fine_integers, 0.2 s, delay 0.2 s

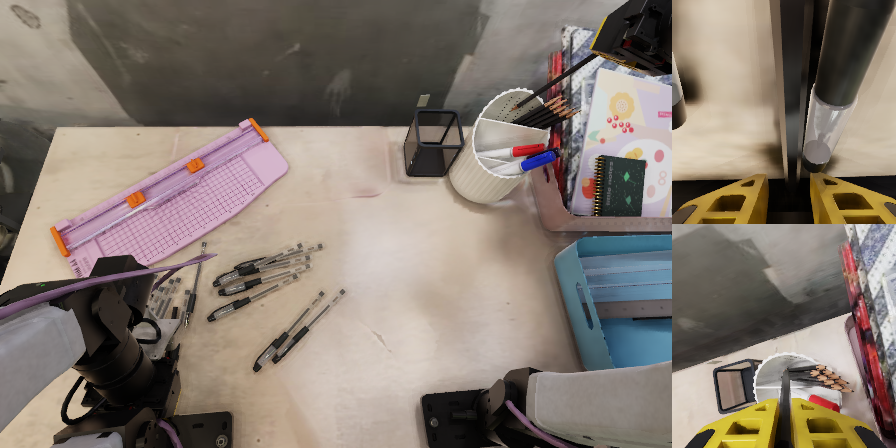R 397 -347 286, 62 4 -78, -28 -92 -27, 6. L 48 241 17, -39 4 -92, -7 -100 -1, 21. Camera 72 4 571, 39 -6 -92, -7 -100 3
39652,-34725,28636,-27718,5386,-9495,615,4773,24147,1676,-30521,1038,6276,2136

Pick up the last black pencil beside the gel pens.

40813,-34136,24490,-27936,5414,-8659,0,5033,23965,831,-30653,981,6168,784
